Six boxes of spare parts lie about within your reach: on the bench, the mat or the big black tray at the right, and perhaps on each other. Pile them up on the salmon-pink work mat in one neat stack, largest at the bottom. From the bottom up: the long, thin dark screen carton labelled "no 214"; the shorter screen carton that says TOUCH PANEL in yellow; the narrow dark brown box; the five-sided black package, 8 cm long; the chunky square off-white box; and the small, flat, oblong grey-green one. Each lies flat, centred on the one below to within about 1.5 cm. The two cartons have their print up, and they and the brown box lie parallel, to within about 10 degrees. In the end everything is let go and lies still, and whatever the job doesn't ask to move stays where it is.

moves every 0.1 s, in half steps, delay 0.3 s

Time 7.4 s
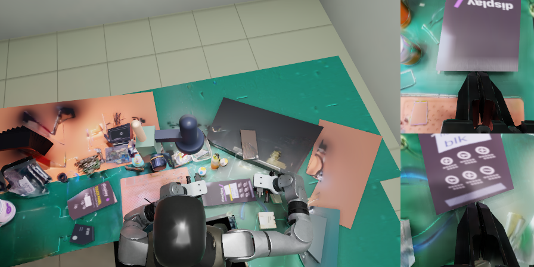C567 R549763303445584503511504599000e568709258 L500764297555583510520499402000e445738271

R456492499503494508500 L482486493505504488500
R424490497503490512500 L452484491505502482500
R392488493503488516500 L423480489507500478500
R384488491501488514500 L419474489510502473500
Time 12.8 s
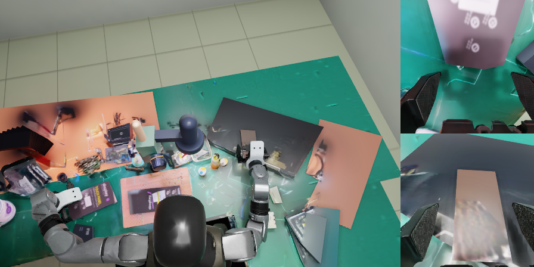C567 R546750345495550587600502505082e544737264 L376760282499600497548498412081e407703251

R496498502
hold
hold
hold
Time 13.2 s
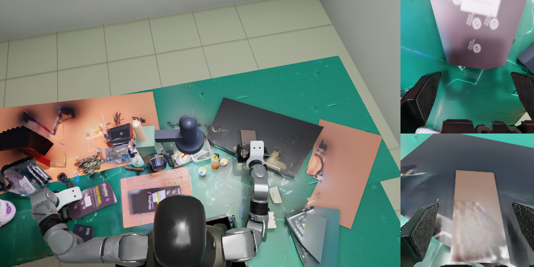C567 R546750346495549587600501505082e544737264 L376760283499600498548498412081e407703251

hold
L500516498500498498500
L498530496502496496500
L498538494500496496500
L501538490500498494500
L506526496500500494500
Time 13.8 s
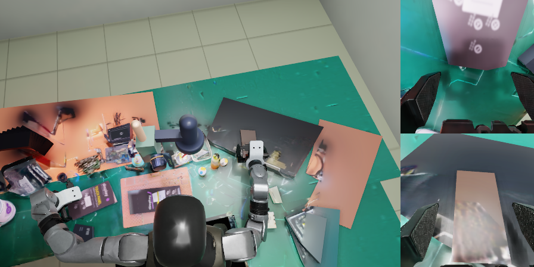C567 R546750346495549587600501505082e544737264 L377761284501600500549499413081e407704252

L510520497501500492500
L514518499503500490500
L520520501505502488500
L518518501503502490500
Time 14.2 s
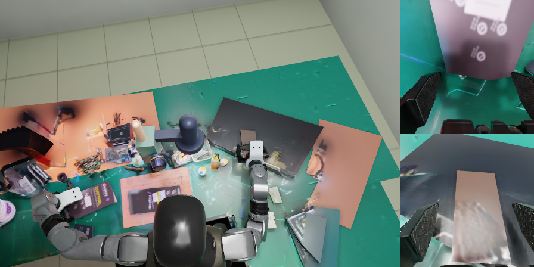C567 R546750346495549587600501505082e544737264 L377765284504600501550499413081e408707254

L518518501501502492500
L518520501501502492500
L518520501498502494500
L518518501498502494500
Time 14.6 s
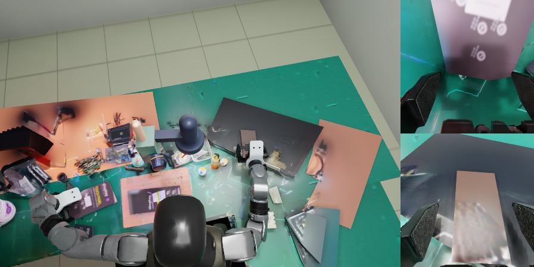C567 R546750346495549587600501505082e544737264 L377765283506600503551500414081e408707255

L518518501498504494500
L518518501500504494500
L518520499500504494500
L516518501500504494500
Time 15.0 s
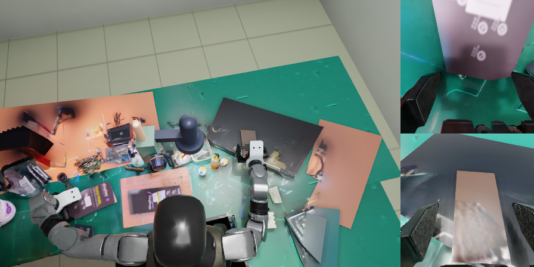C567 R546750346495549587600501505082e544737264 L377765283506600503551500414081e408707255

L516518501498502494500
L516520499498502494500
L516520499498502494500
L516518501498502494500
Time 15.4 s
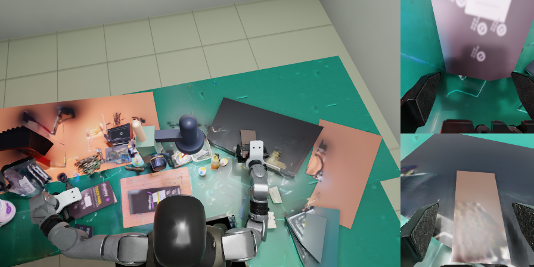C567 R546750346495549587600501505082e544737264 L377765284506600503551500414081e408707255

L508506499498504496500
L502494496496504498500
L501496492
L497498486
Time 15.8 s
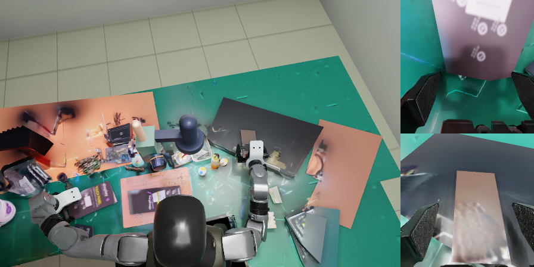C567 R546750346495549587600501505082e544737264 L377765284507600504551499414081e408707255

L499502488
L500504494
L502506502
L502510500
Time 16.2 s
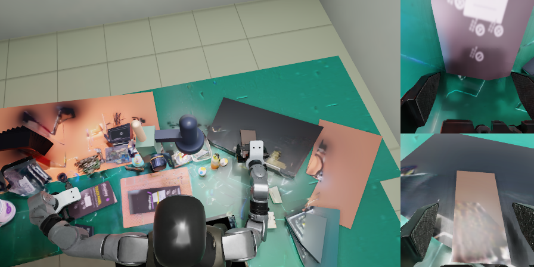C567 R546750346495549587600501505082e544737264 L377764282508600502550498414081e408707256

L502516494
L504520494498502498500
L506520496
L508520499
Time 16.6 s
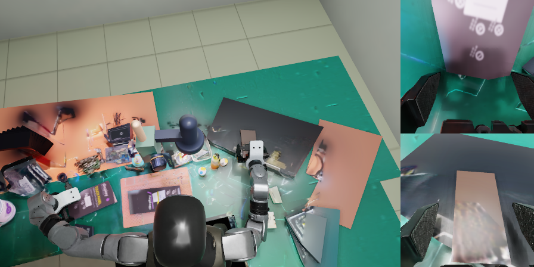C567 R546750346495549587600501505082e544737264 L377764283508600504550499414081e408707256

L514520501
L516520503
L516512505
L510504507
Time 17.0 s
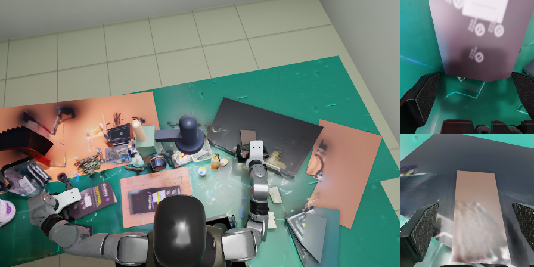C567 R546750346495549587600501505082e544737264 L377766283508600503550499413081e408708256

L506504502
L504504500
L502504500
L502504500
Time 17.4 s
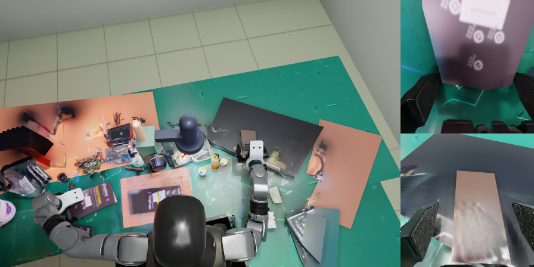C567 R546750346495549587600501505082e544737264 L379767284509600502550498413081e408708255

L502504498
L502504498
L502504498
hold
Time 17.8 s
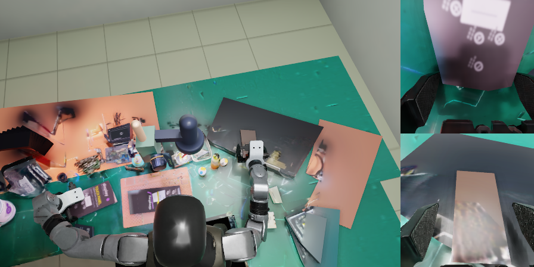C567 R546750346495549587600501505082e544737264 L379767284509600503550498413081e408709255

hold
L504500500
L506498502
L506498502502500498460
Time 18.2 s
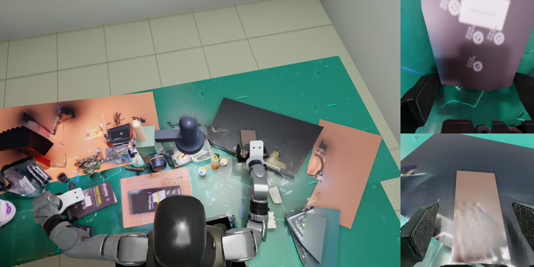C567 R546750346495549587600501505082e544737264 L379767284509600503550498413081e408709255

L506498502502500498460
L504498502502500498461
L502498502500500498461
L502498502500500498461
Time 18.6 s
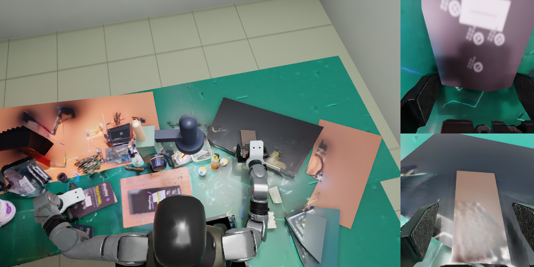C567 R546750346495549587600501505082e544737264 L379767284508600503550498413080e408708254

L500496500
L498492498
L498480498
L498470502
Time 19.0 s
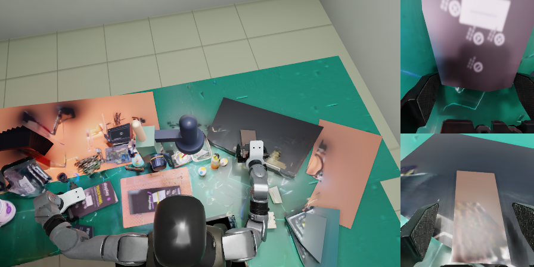C567 R546750346495549587600501505082e544737264 L380767284509600503549498413080e408708254

L499462508
L499458510
L499470508
L499482510
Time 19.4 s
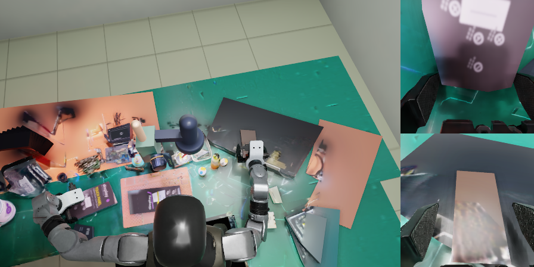C567 R546750346495549587600501505082e544737264 L380764283509600501549497413080e408707253

L499492508
L498492506
L498492506
L498492506
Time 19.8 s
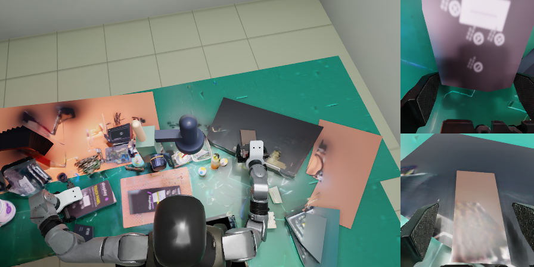C567 R546750346495549587600501505082e544737264 L380761283510600502549497413080e407705252

L498494504
L498496504
hold
hold
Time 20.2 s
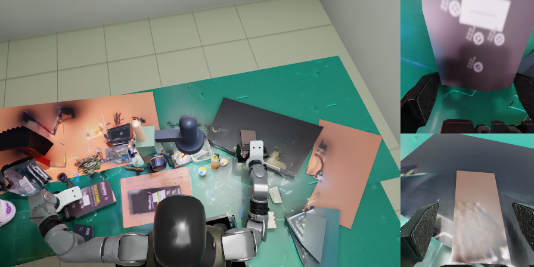C567 R546750346495549587600501505082e544737264 L380761284509600502550497413080e407704252

L500502496
L500502496
hold
hold
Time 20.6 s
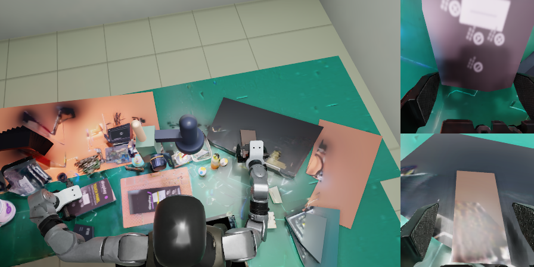C567 R546750346495549587600501505082e544737264 L380760284509600503550498413080e407704252

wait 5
R504514506496500500500 L529496512500510500490
R507526512492500501500 L561492522502520498490
R505534514494500500500 L596488536502528496490
R503534512 L613482547506530494490
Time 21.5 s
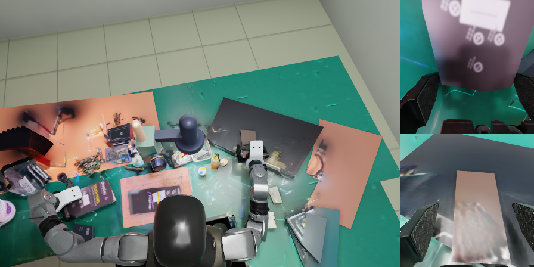C567 R546750346495549587600501505082e544736264 L380760284509600502549498413080e407703251

R499522508498500500460 L619484546506528496490
R498512504498498500460 L620488538504526496490
R498502502500498500467 L620492534504518496490
R498502500500498500477 L619498522500512496490
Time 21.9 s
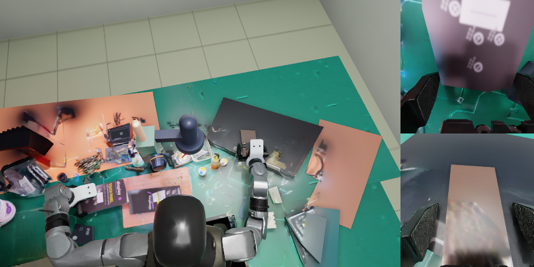C567 R548755348496552585600501504069e544736266 L397758289510599501533497406080e407698248

R498502500500500500477 L618506503496506498490
R498502500500500500477 L615512491496504500490
R498474500 L602518470494502502490
R498446500 L586516463496502506490
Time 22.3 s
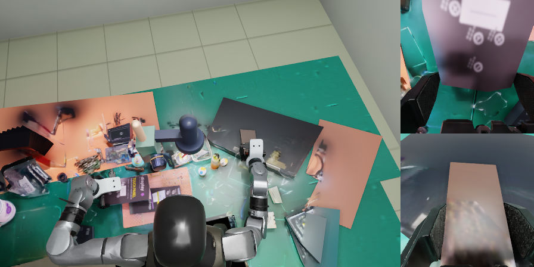C567 R547756348495552585600501505059e544736266 L418755297512599504523501403080e407697251

R500450498 L563520460496500508490
R504470498 L548520469498500506490
R502492498 L525524480
R502494500 L515524491
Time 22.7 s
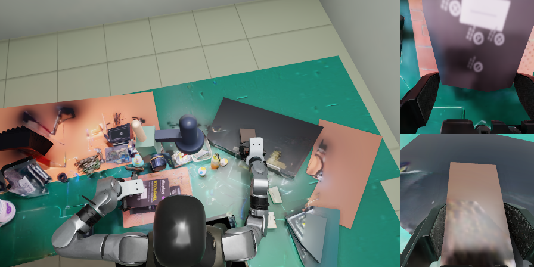C567 R547750349495552585600500506059e545735267 L435757292512599501521498402080e408702256

R502492502 L506524498
R502492502 L506522502
R500494500 L504518504
R500496500 L504516504
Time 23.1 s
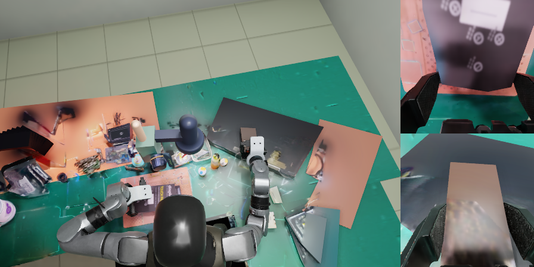C567 R547750348495553585600501505059e545735268 L438761289510600499522497403079e408706258

L504510504
L506506504
L506502506
L506502504
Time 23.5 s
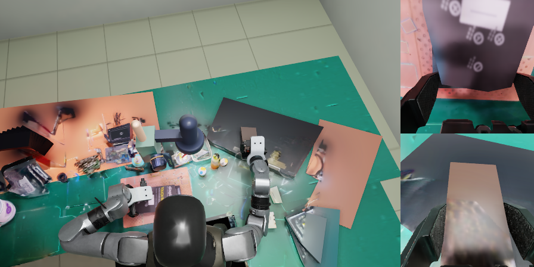C567 R547749348495552585600501505059e545735268 L438764289509600499523497403079e409707257

L506502506
L506502506
L504500504
hold
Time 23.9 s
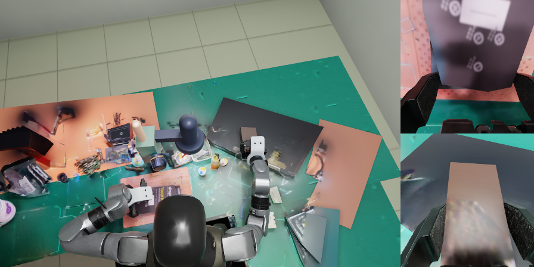C567 R547749348495552585600501505059e545735268 L438764289510600499522497403079e409708257

hold
hold
hold
hold
